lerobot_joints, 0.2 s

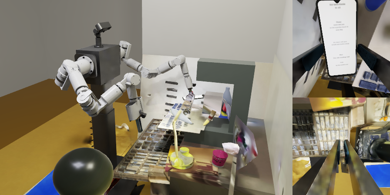R joints -33 55 49 -104 57 114 46, 444 -348 42, 21 -1 -98, -1 -100 0, 8. L joints 17 109 -96 -48 16 104 -26, 624 338 39, 30 0 -95, 29 -95 9, 76. Camera 939 -1617 742, -32 88 -34, 94 34 0
{"right_j1.pos": -32.6, "right_j2.pos": 55.3, "right_j3.pos": 49.0, "right_j4.pos": -103.6, "right_j5.pos": 56.9, "right_j6.pos": 113.9, "right_j7.pos": 46.3, "right_grip.pos": 8, "left_j1.pos": 16.8, "left_j2.pos": 108.7, "left_j3.pos": -96.3, "left_j4.pos": -48.0, "left_j5.pos": 16.3, "left_j6.pos": 103.9, "left_j7.pos": -26.2, "left_grip.pos": 80}

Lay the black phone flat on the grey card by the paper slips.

{"right_j1.pos": -32.5, "right_j2.pos": 55.5, "right_j3.pos": 49.1, "right_j4.pos": -103.6, "right_j5.pos": 57.0, "right_j6.pos": 114.0, "right_j7.pos": 46.4, "right_grip.pos": 6, "left_j1.pos": 17.3, "left_j2.pos": 109.0, "left_j3.pos": -106.4, "left_j4.pos": -40.3, "left_j5.pos": 25.2, "left_j6.pos": 95.8, "left_j7.pos": -20.5, "left_grip.pos": 38}
